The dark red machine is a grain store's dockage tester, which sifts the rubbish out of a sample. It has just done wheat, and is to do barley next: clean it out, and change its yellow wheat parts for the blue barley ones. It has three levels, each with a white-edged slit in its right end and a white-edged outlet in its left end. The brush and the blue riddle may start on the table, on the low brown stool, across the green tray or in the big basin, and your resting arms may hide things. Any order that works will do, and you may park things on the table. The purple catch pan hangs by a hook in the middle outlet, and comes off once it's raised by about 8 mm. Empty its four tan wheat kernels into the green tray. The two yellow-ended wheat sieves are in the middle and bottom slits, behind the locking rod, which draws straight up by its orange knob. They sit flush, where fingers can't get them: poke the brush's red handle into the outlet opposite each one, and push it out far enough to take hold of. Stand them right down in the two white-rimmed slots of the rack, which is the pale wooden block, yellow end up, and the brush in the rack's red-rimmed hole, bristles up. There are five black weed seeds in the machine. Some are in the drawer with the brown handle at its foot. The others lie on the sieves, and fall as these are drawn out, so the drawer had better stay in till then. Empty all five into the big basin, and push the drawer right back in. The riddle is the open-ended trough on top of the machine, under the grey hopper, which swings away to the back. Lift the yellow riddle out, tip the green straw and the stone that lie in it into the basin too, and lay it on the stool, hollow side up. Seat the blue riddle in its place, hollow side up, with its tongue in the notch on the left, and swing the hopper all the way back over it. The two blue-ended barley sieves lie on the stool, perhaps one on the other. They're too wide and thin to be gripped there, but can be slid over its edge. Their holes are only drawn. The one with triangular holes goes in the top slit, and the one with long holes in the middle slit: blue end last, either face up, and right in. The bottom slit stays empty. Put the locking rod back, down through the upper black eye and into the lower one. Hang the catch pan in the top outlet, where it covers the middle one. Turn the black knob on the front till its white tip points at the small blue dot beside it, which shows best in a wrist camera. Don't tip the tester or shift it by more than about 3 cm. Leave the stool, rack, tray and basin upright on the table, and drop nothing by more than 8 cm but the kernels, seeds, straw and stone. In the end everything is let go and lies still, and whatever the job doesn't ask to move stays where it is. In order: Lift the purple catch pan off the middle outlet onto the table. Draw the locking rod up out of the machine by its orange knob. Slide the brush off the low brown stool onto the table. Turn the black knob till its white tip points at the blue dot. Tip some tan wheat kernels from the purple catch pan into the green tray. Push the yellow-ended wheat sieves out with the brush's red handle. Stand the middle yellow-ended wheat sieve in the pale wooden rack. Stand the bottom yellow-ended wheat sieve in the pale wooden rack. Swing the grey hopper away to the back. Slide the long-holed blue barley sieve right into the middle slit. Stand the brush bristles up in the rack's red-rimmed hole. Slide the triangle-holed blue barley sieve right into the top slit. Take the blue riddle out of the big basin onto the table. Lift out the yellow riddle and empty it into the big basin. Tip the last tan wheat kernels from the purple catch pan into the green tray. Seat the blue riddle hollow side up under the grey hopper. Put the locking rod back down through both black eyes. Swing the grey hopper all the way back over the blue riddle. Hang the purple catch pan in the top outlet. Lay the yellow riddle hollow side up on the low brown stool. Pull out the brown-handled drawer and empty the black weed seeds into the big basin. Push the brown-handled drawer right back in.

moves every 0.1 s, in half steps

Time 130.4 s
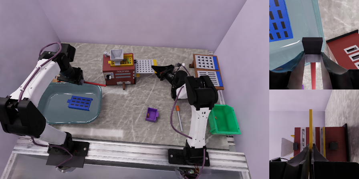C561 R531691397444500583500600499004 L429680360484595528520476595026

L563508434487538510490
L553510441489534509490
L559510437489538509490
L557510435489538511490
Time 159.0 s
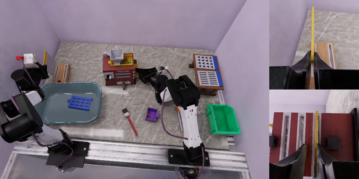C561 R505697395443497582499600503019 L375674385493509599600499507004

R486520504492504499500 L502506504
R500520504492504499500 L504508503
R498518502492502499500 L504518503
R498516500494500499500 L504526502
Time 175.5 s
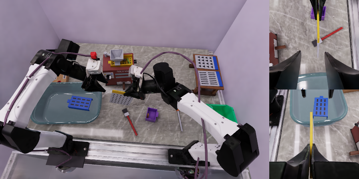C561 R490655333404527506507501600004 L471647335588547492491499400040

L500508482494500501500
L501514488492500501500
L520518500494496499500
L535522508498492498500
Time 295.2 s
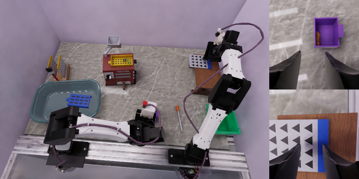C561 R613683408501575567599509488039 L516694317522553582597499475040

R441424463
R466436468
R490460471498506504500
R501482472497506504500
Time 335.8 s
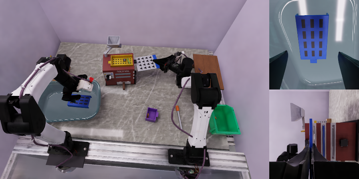C561 R531683402425501566500600499004 L425690346535593494489498401085

R504504503
hold
R504498502
hold
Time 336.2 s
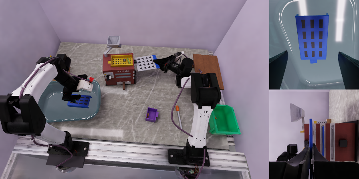C561 R531684403425500566500600500004 L426690346536593494489498401085

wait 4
R496500498 L508522515508498499500
R490500499 L519544528512496499500
R492502499 L525566527512496497500
R494500499 L530580517506496497500
R494500499 L528582497498498498500
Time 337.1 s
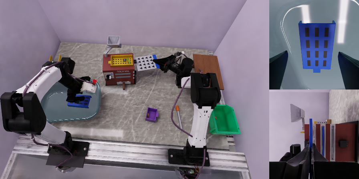C561 R532684403425500566500600500004 L428698348537593496490500401085

R494502499 L524580483494500499500
R494502499 L516558484
R488502497 L509536491
R481500496500500502496 L506516499
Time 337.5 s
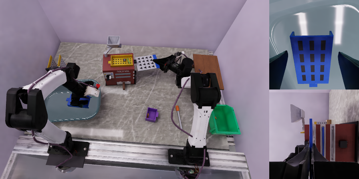C561 R531684403425500566500600500004 L430705346537593493489497401085

R475500497 L509522507504498500500
R469500496 L513534508506498499500
R474502503 L514540498502498500500
R481504510 L513538492498500500500
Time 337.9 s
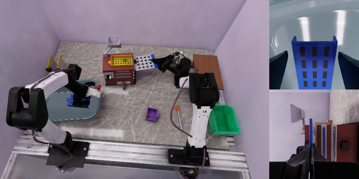C561 R529683403425499567499600500004 L432709347537593495490498401085

R485502512 L509528491
R489502507 L505518493
R491502505 L503512494
R493502505 L501510494
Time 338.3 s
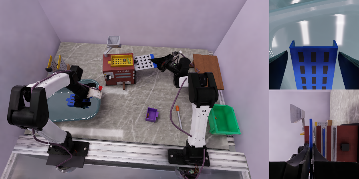C561 R528684404425499566499600501004 L433711347537593494490498401085

R493502505 L501508494
R493502505 L501508492
R495502505 L501508492
R490502503 L501506492
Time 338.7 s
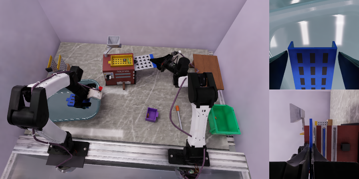C561 R527684404424499565499600500004 L433712346537593494490497401085

R490502501 L502504496
R492500501
R492500497498508500496
R493502495498512500496
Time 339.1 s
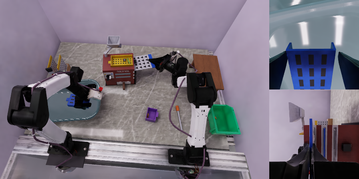C561 R525684404424499565499600500004 L433712346537593494490497401085

R495502491498514500496
R497500488500518500496
R501496490500516498496
R503496494500514498496
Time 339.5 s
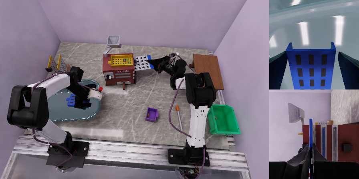C561 R523684403426498567498600500004 L433712346537593494490497401085

R503496496500510496496
R508496497500510496496
R510496497500510496496
R510496497500510496496
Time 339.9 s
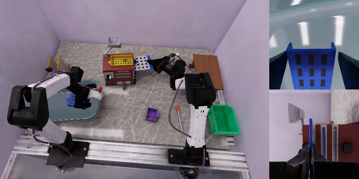C561 R523684402427499569498600499004 L433712346537593494490497401085

R508496497500508496496
R510496501
R508498501
R508498501
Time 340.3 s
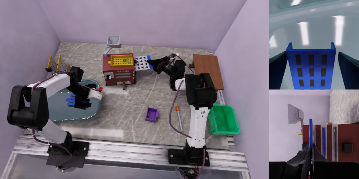C561 R522684402429500570499600499004 L433712346537593494490497401086

R506500501
R506500501
hold
hold
R495500495500504502496 L500498500500500500460
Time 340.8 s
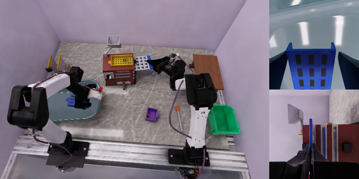C561 R523684402429500570500600499004 L433712346537593494490497401081

R488500487500508502496 L500498500500500500460
R478500485500510502496 L500498500500500500460
R470500485500508502496 L500500500500500500460
R450500490 L500500500500500500460
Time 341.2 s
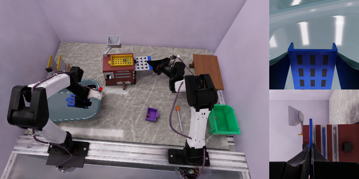C561 R522684400433501574500600499004 L433712346537593494490497401074

R432500490 L500500500500500500460
R416500490 L500470500
R408500491 L500442500
R431500492 L500414500
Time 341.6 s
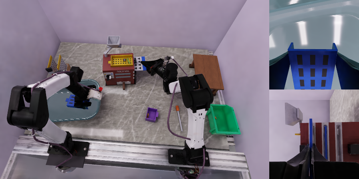C561 R512684399435501576500600499004 L433710344537593492490495401074

R453500496 L501396508
R473500497502494502496 L501400508
R482500498502492502496 L500432498
R482500498502492502496 L499446492
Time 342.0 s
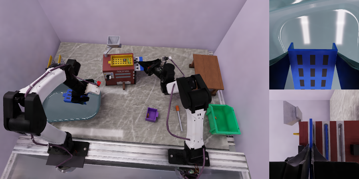C561 R510684399435501576500600499004 L433699346537593494490498401074

R482500498502492502496 L499452494
R482500498502492502496 L500446500
R484500498502494502496 L501446506
R490502497 L500452504
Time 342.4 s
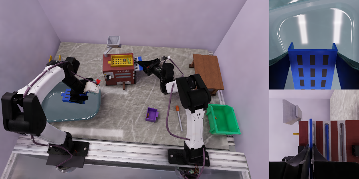C561 R508684399434500575500600499004 L433694345537593492490496401074

R494502497 L500456504
L500458504
L501458506
L501458506
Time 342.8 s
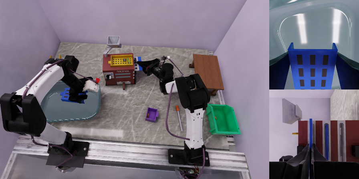C561 R508684399434500575500600500004 L433691345537593491490495401074

L501464508
L501470508
L501474508
L501476508
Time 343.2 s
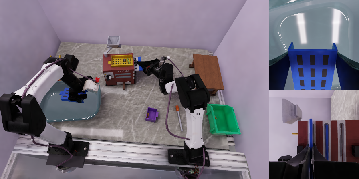C561 R508684399434500575499600500004 L433690344537593491490494401074

L501476510506500499490
L501478510
L500486504
L500496500
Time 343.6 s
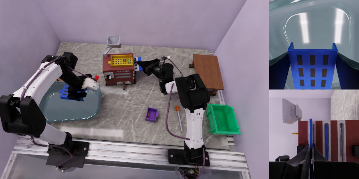C561 R508684399434500575499600500004 L433687346537593494490497401074

hold
hold
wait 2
R500500500500498500514
R500500500500498500514
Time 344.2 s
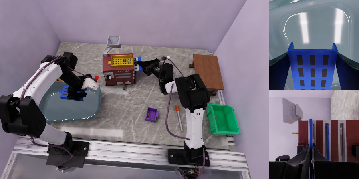C561 R508684399433499575499600500010 L433687346537593494490497401074

R500500500500500500513
hold
R502504502
R502504502
R502504502
R502504500
R500504500
R500504500
R500504500
R529504503
R557506505
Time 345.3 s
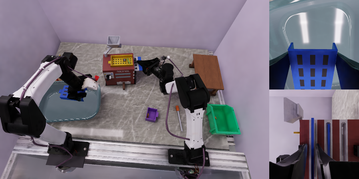C561 R508683399433498574498600501016 L433687346537593494490497401074

R555504505
R567506504
R560506499
R549506492
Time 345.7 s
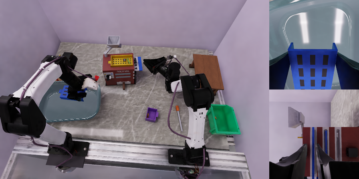C561 R518684402435499576499600500016 L433687346537593494490497401074

R533504488
R517502488
R505502487528498464500
R503500488558498431500
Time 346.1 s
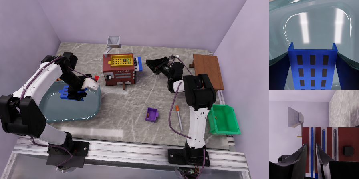C561 R521685402434499575504600504016 L433687346537593494490497401074

R503500488585500401500
R503490488601502385500
R503480490612502378500
R499478490616502375500
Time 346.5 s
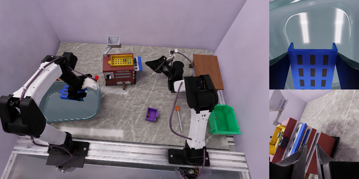C561 R522685401433500574549575544016 L433687346537593494490498401074

R501484492616502373500
R505492495613506372500
R507490489581516402500
R508486481548526434500
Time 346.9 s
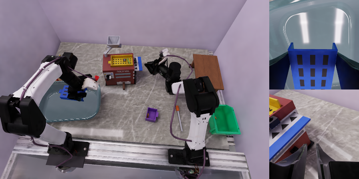C561 R521685400433501574574515566016 L433687346537593494490497401074

R508482483524526465500
R512480484512530480500
R517482488505530489500
R518488484499532492500
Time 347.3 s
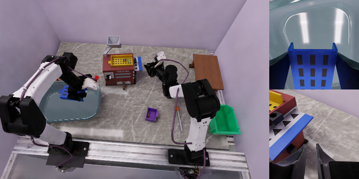C561 R520684398442504581581503558016 L433687346537593494490497401074

R514486480499530494500
R512482480500530496500
R513484478500532496500
R516486482498526498500
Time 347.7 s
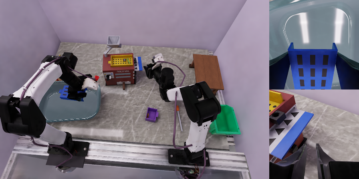C561 R520684395451506587587501549016 L433687346537593494490497401074

R517488488500520498500
R519486494500514498500
R517488494500510498500
R513488492500506498500
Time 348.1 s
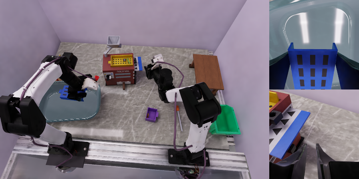C561 R521684395457507590590501543016 L433687346537593494490497401074

R509486491
R507484491
R503488496
hold
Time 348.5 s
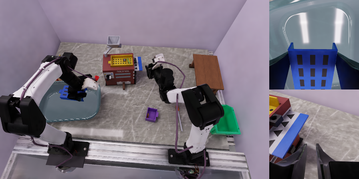C561 R522681394458505591591500542016 L433687346537593494490497401074

R498508498
R498510498
R498506498
R498506500
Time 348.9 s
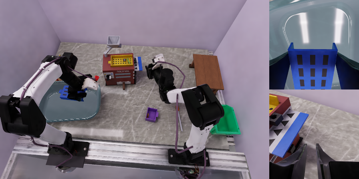C561 R522682393458506591591500542016 L433687346537593494490497401074

R498504500
R498504500
R498504500
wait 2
R480504498
R462504499
R449504498
R446502502
R453500510
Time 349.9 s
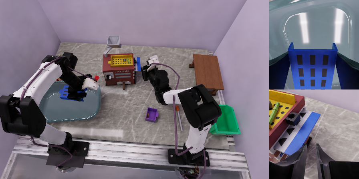C561 R514682391456507590590500544016 L433687346537593494490497401074

R455498513500506502500
R457498513500506502500
R457500511500506502500
R463500512
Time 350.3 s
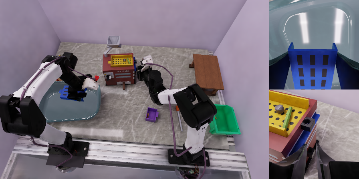C561 R507682391457506590590499543016 L433687346537593494490497401074

R465500512
R477498513
R488498514
R489498511
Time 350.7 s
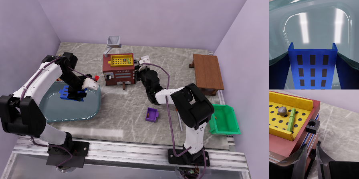C561 R505682391459507591591499541016 L433687346537593494490497401074

R487498510
R487498510
R487498510
R505498509
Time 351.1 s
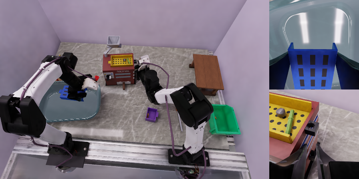C561 R505682392460506592592499540016 L433687346537593494490497401074

R519498506
R529498503
R531498502
R534498500
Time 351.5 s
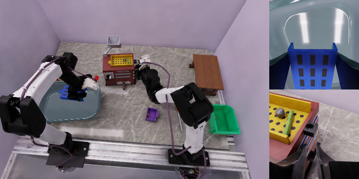C561 R506682393458507591591499542016 L433687346537593494490497401074

R536498500
R538498497
R538494495
R538492495
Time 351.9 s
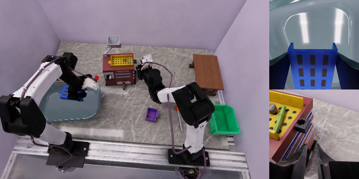C561 R509684393458508590591499542016 L433687346537593494490497401074

R538488495
R532480496505502505500
R526476495505502505500
R521474493507502505500
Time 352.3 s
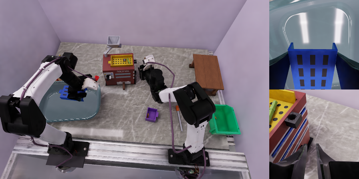C561 R512686394459510591591499542016 L433687346537593494490497401074

R519472494507502505500
R519472494507502505500
R517470494507502505500
R516470496507500505500
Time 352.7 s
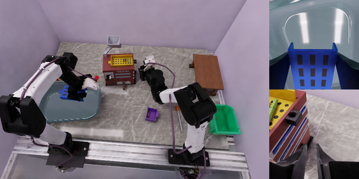C561 R512685393458509590591500542016 L433687346537593494490497401074

R510474499507500505500
R506484501
hold
R500508498
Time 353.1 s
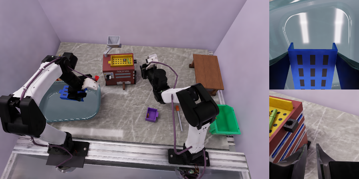C561 R514681393459505591591500541016 L433687346537593494490497401074

R498510498
R498508498
R498508500
R498506500
R498506500
R498506500
R498506500
R498506500
R503502490486498504540 L526482495507500491490
